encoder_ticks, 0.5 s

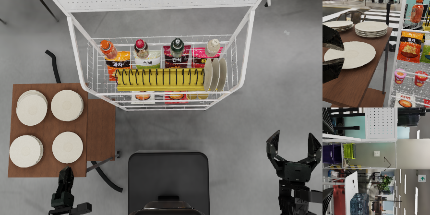R joints 85 -25 -43 -152 -48 -15 -10, 319 -410 365, 100 -10 -1, -10 -100 0, 94. L joints 82 10 34 -120 -51 -17 6, 134 458 61, 83 12 -55, -52 -17 -83, 14. Camera 313 -10 1097, 10 3 -99, -1 -100 -4
3014,1759,1558,323,1507,1877,1929,94,2976,2164,2437,679,1471,1854,2114,14

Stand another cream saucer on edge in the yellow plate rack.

3014,1759,1558,323,1507,1877,1929,94,3001,2162,2461,675,1451,1849,2099,15
